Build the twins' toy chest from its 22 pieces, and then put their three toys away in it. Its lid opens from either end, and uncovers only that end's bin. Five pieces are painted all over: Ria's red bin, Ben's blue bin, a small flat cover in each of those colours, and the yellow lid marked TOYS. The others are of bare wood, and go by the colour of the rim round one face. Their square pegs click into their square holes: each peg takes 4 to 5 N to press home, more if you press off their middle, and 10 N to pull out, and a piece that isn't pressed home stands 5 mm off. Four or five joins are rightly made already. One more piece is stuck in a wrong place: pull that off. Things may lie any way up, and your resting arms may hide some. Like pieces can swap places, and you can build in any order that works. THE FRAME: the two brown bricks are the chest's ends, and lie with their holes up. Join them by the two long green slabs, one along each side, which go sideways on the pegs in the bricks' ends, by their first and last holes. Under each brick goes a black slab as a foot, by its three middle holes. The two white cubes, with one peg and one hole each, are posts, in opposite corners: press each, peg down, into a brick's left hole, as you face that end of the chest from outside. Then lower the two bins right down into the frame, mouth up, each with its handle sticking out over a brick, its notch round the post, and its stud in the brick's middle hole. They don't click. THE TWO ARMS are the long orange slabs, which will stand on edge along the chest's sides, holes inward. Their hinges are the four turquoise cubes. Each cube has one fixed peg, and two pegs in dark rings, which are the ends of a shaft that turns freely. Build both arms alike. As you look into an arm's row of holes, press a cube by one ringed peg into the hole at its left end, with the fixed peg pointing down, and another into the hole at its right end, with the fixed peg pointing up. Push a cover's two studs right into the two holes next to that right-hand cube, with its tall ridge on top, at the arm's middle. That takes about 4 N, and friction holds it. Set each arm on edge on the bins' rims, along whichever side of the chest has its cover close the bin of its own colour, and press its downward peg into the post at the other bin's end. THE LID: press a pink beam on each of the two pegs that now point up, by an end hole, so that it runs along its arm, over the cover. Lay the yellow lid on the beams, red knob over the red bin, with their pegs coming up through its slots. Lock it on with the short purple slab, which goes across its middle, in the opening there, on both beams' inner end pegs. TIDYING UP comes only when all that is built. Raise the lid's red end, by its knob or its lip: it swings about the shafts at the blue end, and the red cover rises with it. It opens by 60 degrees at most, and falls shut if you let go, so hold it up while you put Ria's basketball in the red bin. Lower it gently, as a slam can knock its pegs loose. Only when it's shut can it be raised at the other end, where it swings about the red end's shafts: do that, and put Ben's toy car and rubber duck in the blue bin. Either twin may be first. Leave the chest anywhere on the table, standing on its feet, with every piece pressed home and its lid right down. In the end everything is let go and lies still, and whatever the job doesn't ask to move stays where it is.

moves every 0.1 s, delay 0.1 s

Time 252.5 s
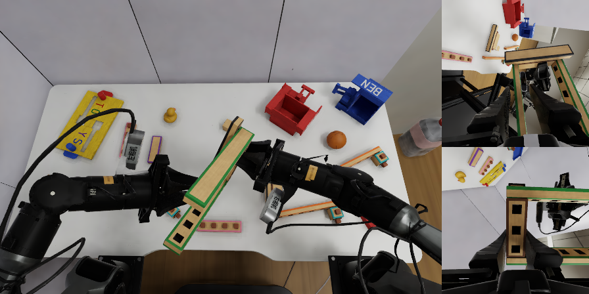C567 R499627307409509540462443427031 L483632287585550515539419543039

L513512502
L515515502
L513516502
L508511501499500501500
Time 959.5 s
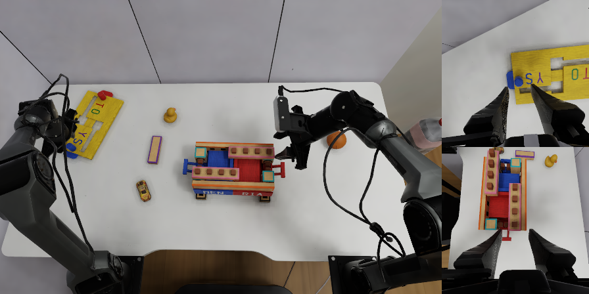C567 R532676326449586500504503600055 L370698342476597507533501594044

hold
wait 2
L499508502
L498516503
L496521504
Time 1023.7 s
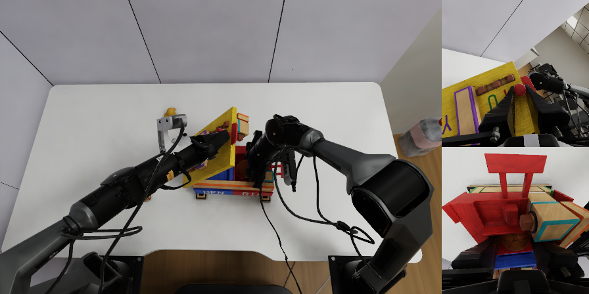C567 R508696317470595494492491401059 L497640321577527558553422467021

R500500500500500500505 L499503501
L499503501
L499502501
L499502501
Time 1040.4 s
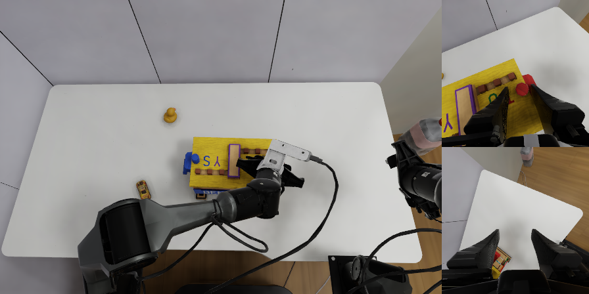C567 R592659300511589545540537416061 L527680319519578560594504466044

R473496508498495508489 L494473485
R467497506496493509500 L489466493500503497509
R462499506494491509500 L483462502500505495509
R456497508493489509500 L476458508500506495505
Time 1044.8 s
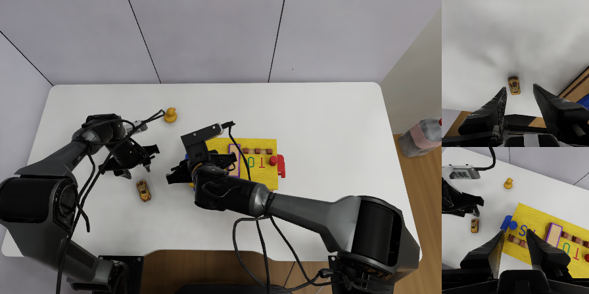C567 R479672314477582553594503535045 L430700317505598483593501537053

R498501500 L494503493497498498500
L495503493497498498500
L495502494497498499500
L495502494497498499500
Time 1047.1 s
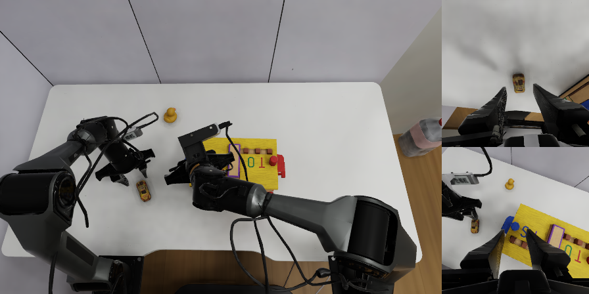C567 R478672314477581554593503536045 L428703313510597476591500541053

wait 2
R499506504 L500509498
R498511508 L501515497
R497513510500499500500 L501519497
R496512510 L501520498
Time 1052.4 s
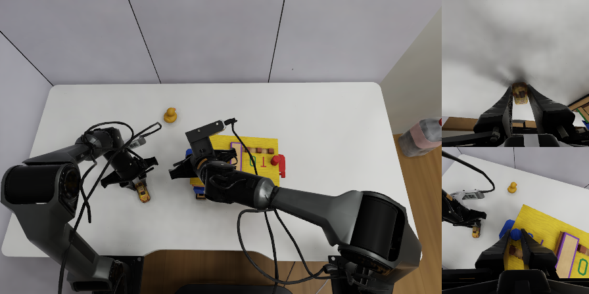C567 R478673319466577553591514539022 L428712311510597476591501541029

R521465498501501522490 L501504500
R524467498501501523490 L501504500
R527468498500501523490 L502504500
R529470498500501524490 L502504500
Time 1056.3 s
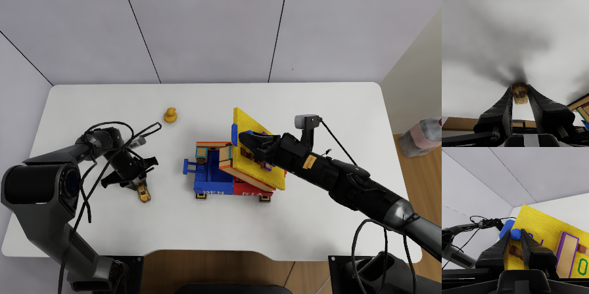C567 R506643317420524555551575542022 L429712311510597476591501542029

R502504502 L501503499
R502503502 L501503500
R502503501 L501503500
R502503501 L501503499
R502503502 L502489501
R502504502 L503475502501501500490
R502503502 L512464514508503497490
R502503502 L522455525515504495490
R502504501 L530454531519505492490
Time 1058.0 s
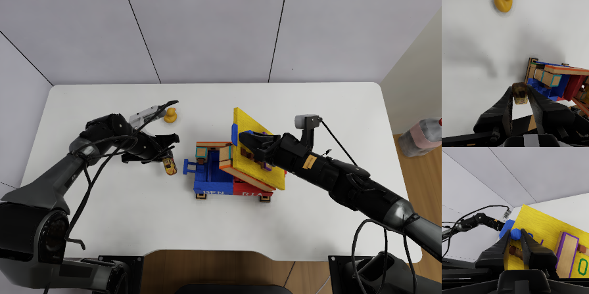C567 R506643317420523555551575542022 L455685326533594511592466519029

R502503501 L539471502512507489490
R502504501 L538474499510507489490
R502503502 L536477496509507490490
R502503502 L529482495507505492490
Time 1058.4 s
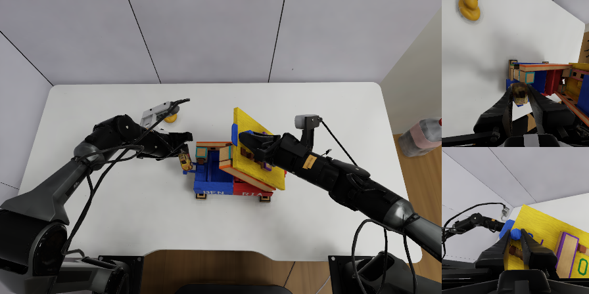C567 R506643317420523555551575542022 L468678326544588517589454508029

R502503501 L523488496505503494490
R502503502 L519493497504502496490
R502504502 L517495498503501497490
R502504502 L514496499503501498490
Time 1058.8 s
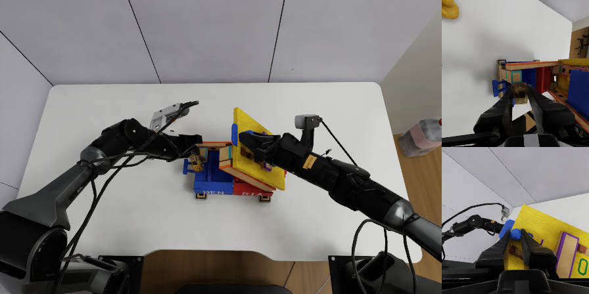C567 R506643317420523555551575542022 L475677325549585518586449503029

R502503501 L512497500
R502503501 L511498499
R502504501 L511499499501500498490
R502504502 L511499499
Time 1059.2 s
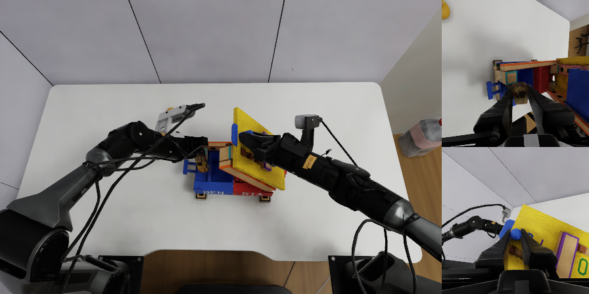C567 R506643317420523555551575542022 L478677324550584519586449501029

R502503502 L509498500
R502503501 L506496500
R502504501 L504495500
R502504502 L503495500
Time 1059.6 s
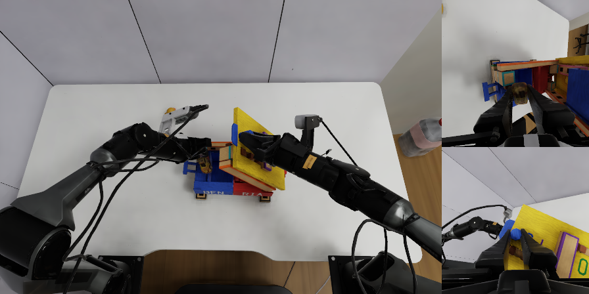C567 R506643317420523555551575542022 L480678324551584519586448501029

R502503502 L503495501
R502503501 L503495501
R501503501 L503495501
R501503501 L503495501
R502504502 L503495501
R502504502 L503495501
R502504502 L502495501
R502503501 L502495501
R501503501 L501496501
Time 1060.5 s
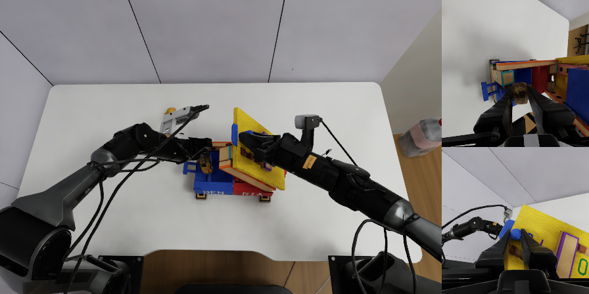C567 R506643317420523555551575542022 L481678324551584519586448501029

R501504501 L501496501
R502503502 L501496502
R502503502 L501496501
R502504501 L501496501
R502503501 L501496501
R502503501 L501496501
R502504502 L501496501
R502503501 L500496501
R501503501 L500496501
R501503501 L500497501
R502504502 L500497501
R502504502 L500497501
R502504501 L500497501
R501503501 L508504501501501504490
R501503501 L516511501502501508490
R502504502 L521517501502501512490
R502504502 L520522501502501514490
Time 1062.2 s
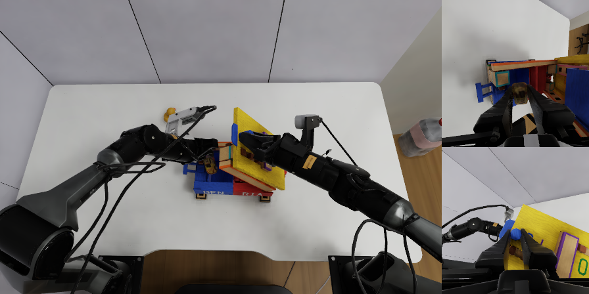C567 R506643317420523555551575542022 L485679324548586520587451500029

R502503501 L517524503502500513490
R501503501 L514524504503500512490
R501503501 L510519505502500509490
R502504502 L507516505502501507490
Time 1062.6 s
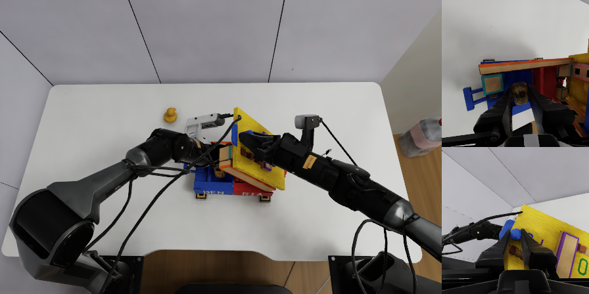C567 R506643317420523555551575542022 L490686324535591520593464499029

R502504502 L505514505502501505490
R502504501 L505513505502501505490
R501503501 L504512505501501504490
R501503501 L504510505501501504490
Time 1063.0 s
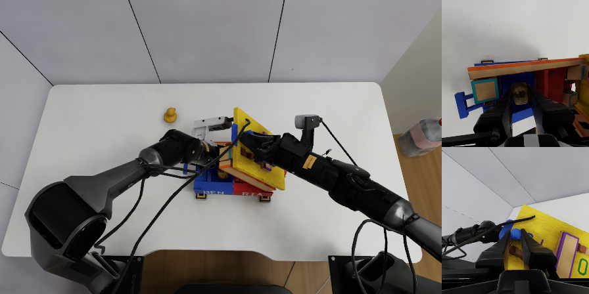C567 R506643317420523555551575542022 L492690324531593521595469498029

R502504501 L503509504501501504490
R502504502 L504509504502501504490
R502504502 L503509504502501504490
R502503501 L501507503501501503490
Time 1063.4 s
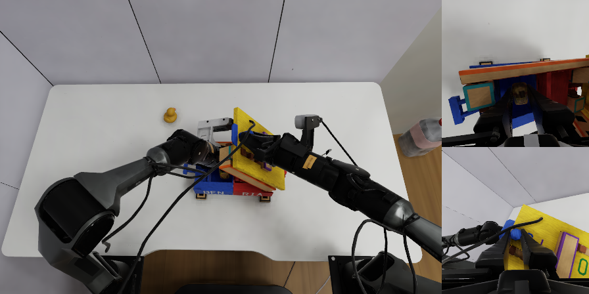C567 R506643317420523555551575542022 L494693325528594521596472498029

R501503501 L500505503
R501503501 L500503503
R502503502 L500503503
R502503502 L499503502
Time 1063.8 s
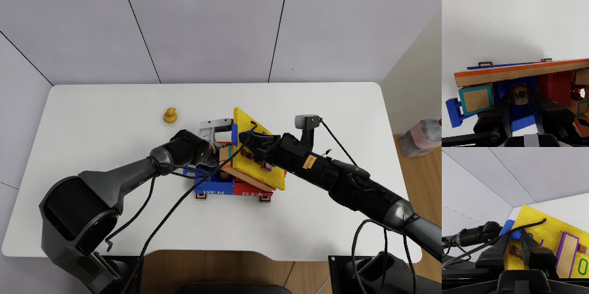C567 R506643317420523555551575542022 L494694325527594521596473498029

R502504501 L499502502
R501503501 L499502502
R501503501 L499502502
R502503501 L499503502
R502504502 L499502502
R502504502 L499502501
R502503501 L499502501
R501503501 L499502501
R501504501 L499502501
R502504502 L499502501
R502503501 L499502501
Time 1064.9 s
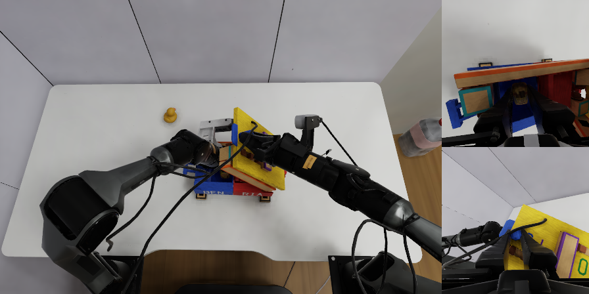C567 R506643317420523555551575542022 L494694325526594521596474497029

R502503501
R501503501
R502504502
R502504502
R502503501
R501503501
R501504501
R502504502
R502503502
R502503501 L500499501500500500514
R501504501 L500499501500500500507
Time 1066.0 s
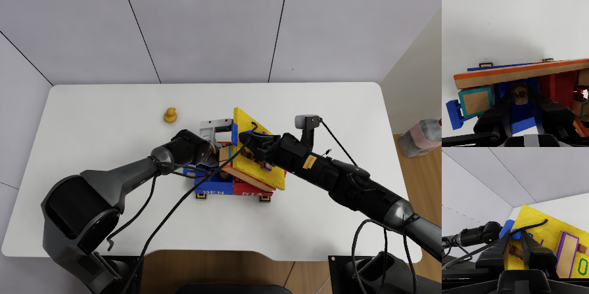C567 R506643317420523555551575542022 L494695325526594521597474497029

R501504501 L500500500500500500505
R502503502
R502503501
R502503501
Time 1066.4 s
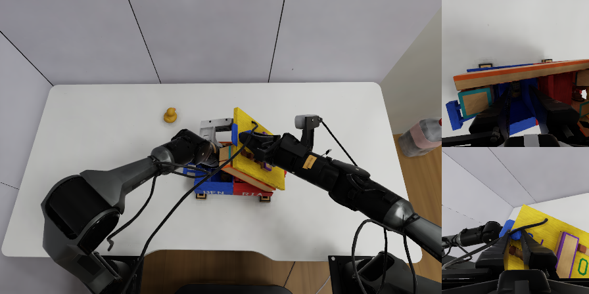C567 R506643317420523555551575542022 L494694326526594522596474497036

R501504501
R502504502
R502504502
R502504501
R501503501
R501504501
R502504501
R502503502
R502504502
R502503501
R501503501
R501504501
R502504501
R502503502
R502503502
R502504501
R501503501
R501504501
R501504501
R502503501
R502503501
R502504502
R502504502
R501503501
R501504501
R502504501
R502503501 L493486498499499495500
R502503502 L485472496499499490500
R502503501 L475461496498499486516
R502504501 L467457498497498483516
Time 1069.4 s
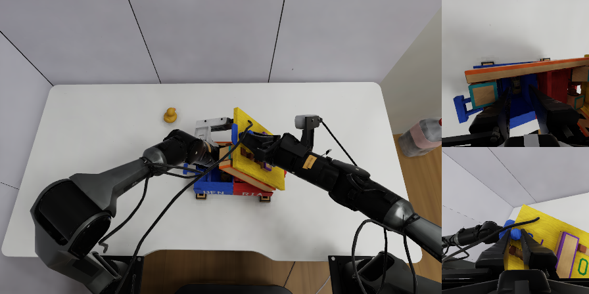C567 R506642317420523555550576542022 L491690325531592522595469497039

R501504501 L464466506497500488508
R502504502 L461477513497501494500
R502504502 L464482517499503498500
R502504502 L473487525501503502500
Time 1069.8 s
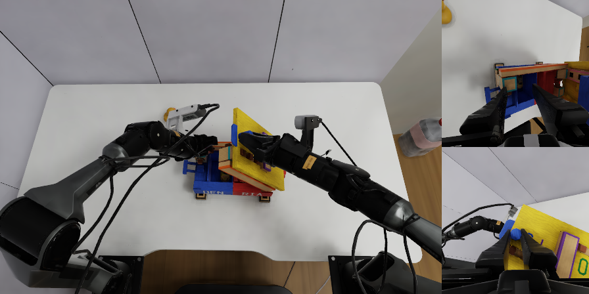C567 R505642317420523555550576542022 L479681328541589520591458501050

R502504502 L479491533503503505500
R502504502 L481498537503503508500
R502504502 L481507537502503510500
R502504502 L481511537502503511500
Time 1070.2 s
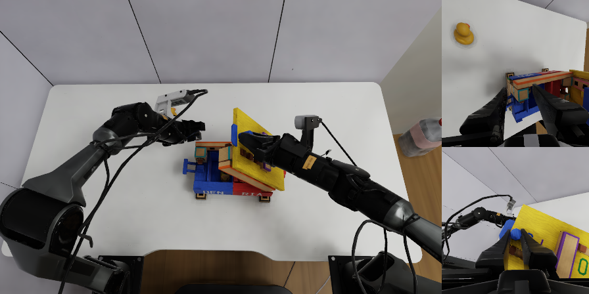C567 R505642317420523555550576542022 L471679338537590521593463498050

R502504502 L482512538502502511500
R502504502 L487507525501502508500
R501503502 L486508525501501508500
R502503502 L485510528501501509500
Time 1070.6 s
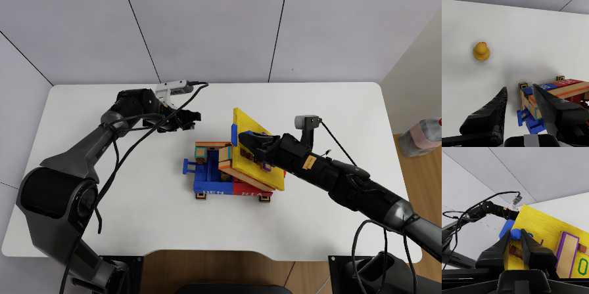C567 R505642317420523555550576542022 L466684349527594522596474495050

R501503501 L482513535502500510500
R501503501 L486508525501500507500
R501503501 L484509524501500508500
R502503502 L483509525502500508500
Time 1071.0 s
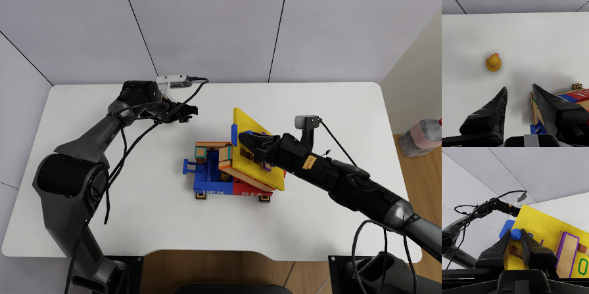C567 R506642317420523555550576542022 L460689358518596523598483494050

R502503502 L482510528502499509500
R501503501 L483509524502499508500
R501503501 L486507520501499506500
R501503501 L488505516501499505500
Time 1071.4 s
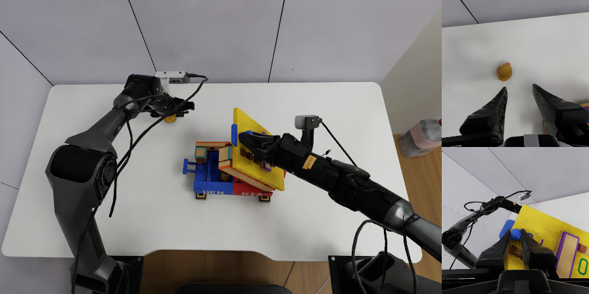C567 R506642317420523555550576541022 L455694366509597525600493493050

R501503501 L489503514501499505500
R501503501 L491501511501499504500
R501503501 L492500509501499503500
R501503501 L493500508500499502500
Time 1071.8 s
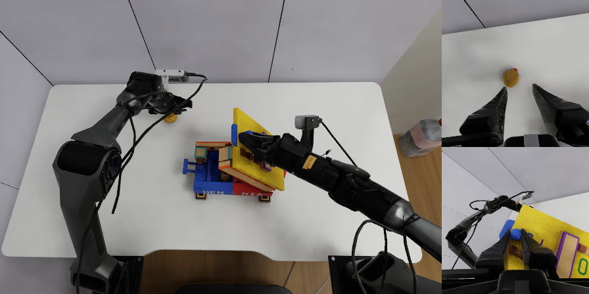C567 R506642317420523555550576541022 L452696369504597526600498493050

R501503501 L493500508500499502500
R501503501 L493500508500500503500
R501503501 L494499508
R501503501 L496498506
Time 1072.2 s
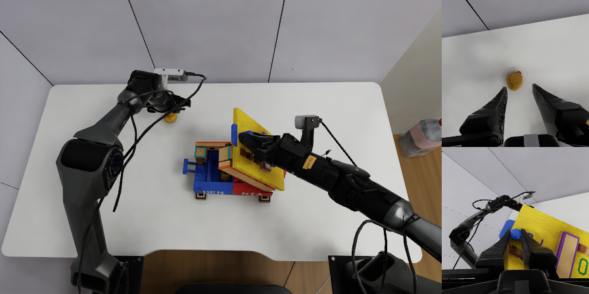C567 R506642317420523555550576541022 L450698372501597526600501493050

R501502501 L497496503
R501502501 L498496502
L498495501
L498495501
L498495501
L499495501
L499496501
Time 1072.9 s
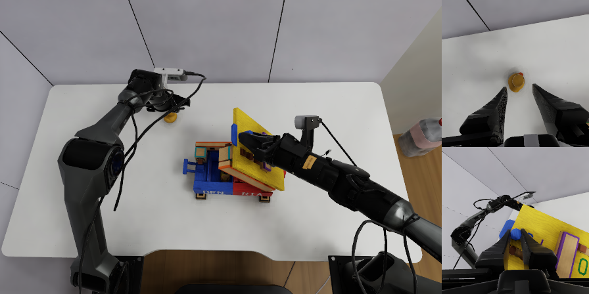C567 R506642317420523555550576541022 L449698372500597525600501493050

L499496501
L499496502
L499496502
L499496502
L499496501
L499497501
L500497501
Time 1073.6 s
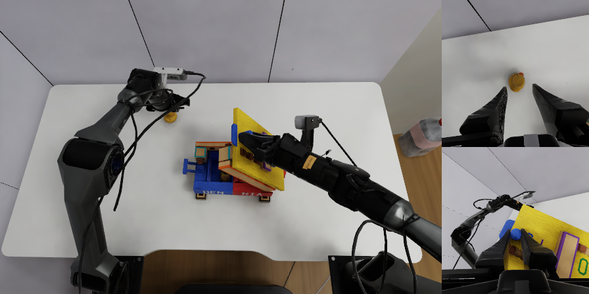C567 R506642317420523555550576541022 L449698372500597525600501493050

L500497501
L500498501
L500498501
L500498501
L500498501
L500498500
L500498500
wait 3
L500502501501504500500
L500506502501508500500
L500510503501512500500
L501513502500513500500
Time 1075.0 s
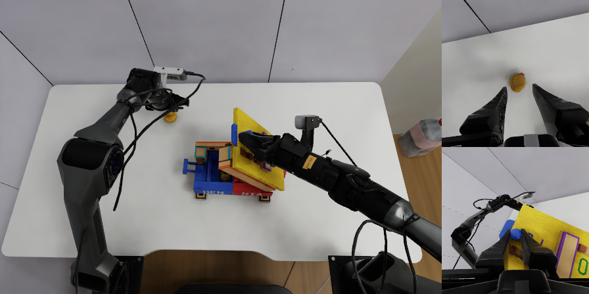C567 R506642317420523555550576541022 L449697373501597526599502489050

L503517502500511500500
L504519502500508499500
L503517502500506499500
L503513501500503499500
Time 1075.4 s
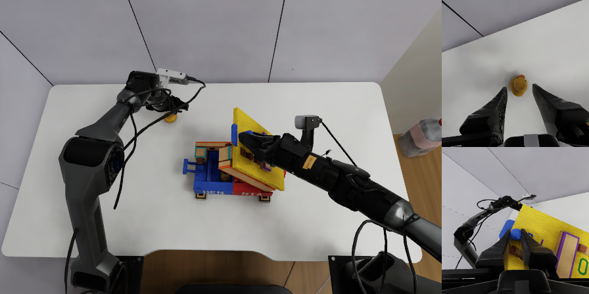C567 R506642317420523555550576541022 L449701374503597526597503477050

L502511501
L503511502
L503513502
L503513503
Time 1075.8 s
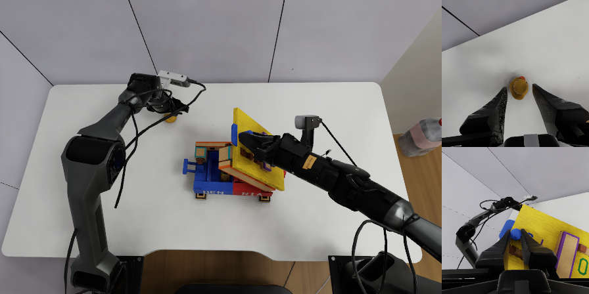C567 R506642317420523555550576541022 L449704374503597525597503475050

L503510503
L503506502501500498460
L503503502501500498460
L503502502501500498464
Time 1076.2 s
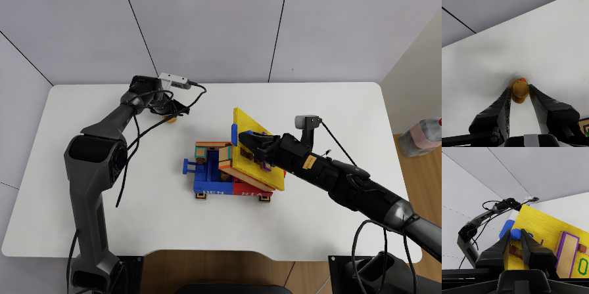C567 R506642317420523555550576541022 L449707374503597525597503475031

L503502501500500499474
L502502501501500499475
L502502501501500499475
L502502501
L502502501
L502502501
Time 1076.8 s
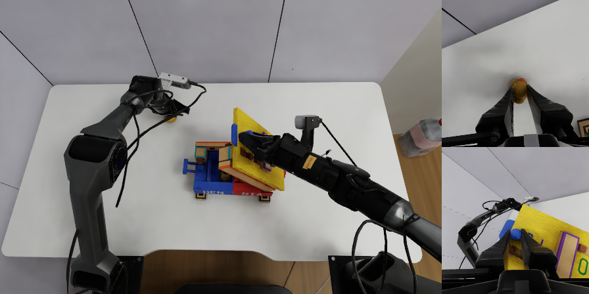C567 R506642317420523555550576541022 L449707375504597525597503474025

L502502500
L502503500
L502502500
L502502500
L502502500
L502502500
L502502500
L502502499
L501502499
L501502499
L501502499
L501502499
L501502499
L501502499
L501502499
hold
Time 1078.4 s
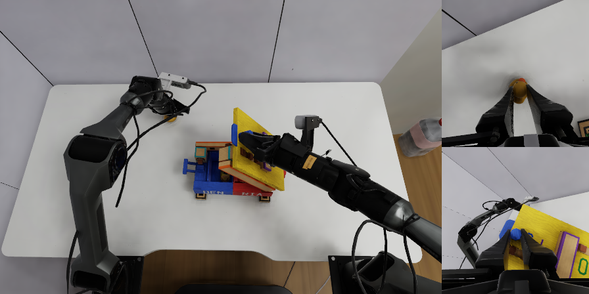C567 R506642317420523555550576541022 L449707375504596526597503474025

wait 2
L502486499499498499490
L503471497499496498490
L510462492499489495490
L517455490499483492490
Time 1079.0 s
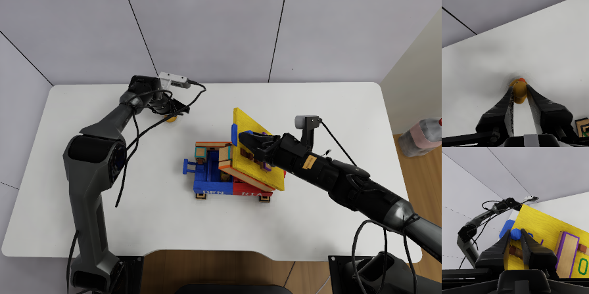C567 R506642317420523555550576541022 L449705374505597525597501477025

L524455489500480489490
L526459486499479488490
L525462483498479488490
L524466480496478489490
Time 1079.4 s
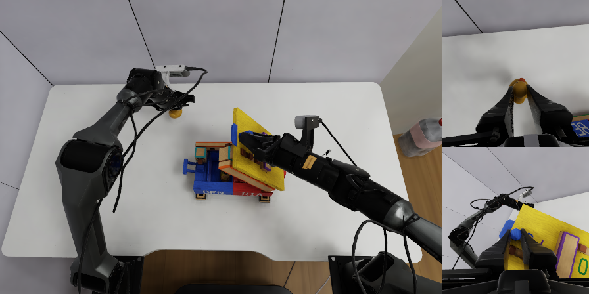C567 R506642317420523555550576541022 L456693372510596527600490499025

L523468478495478489490
L522469477495478489490
L521470476494479489490
L521471475494479489490
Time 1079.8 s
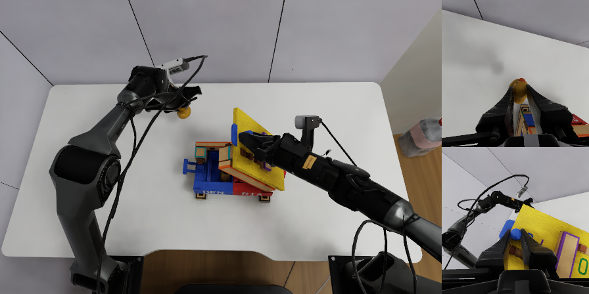C567 R506642317420523555550576541022 L463685366515595526595479524025

L520473473493479489490
L519475472492479490490
L518477471491479490490
L517479470490479491490
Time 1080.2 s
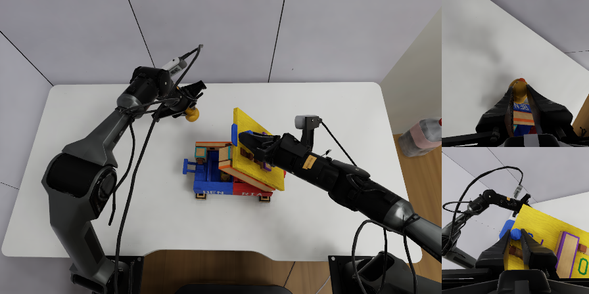C567 R506642317420523555550576541022 L470679359520595524583470547025

L516481468490479491490
L515483467489480492490
L513486466488480493490
L512488465487480494490
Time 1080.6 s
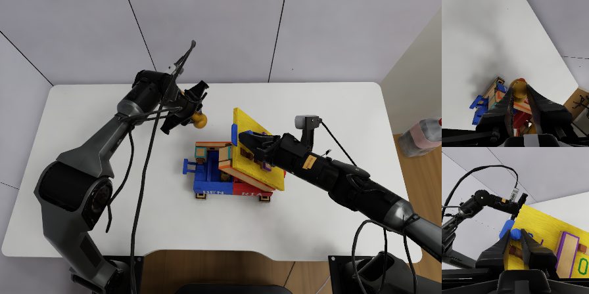C567 R506642317420523555550576541022 L475675350524595520566469569025

L510491463487480495490
L508494462486480495490
L507496462485481496490
L505497462485481497490
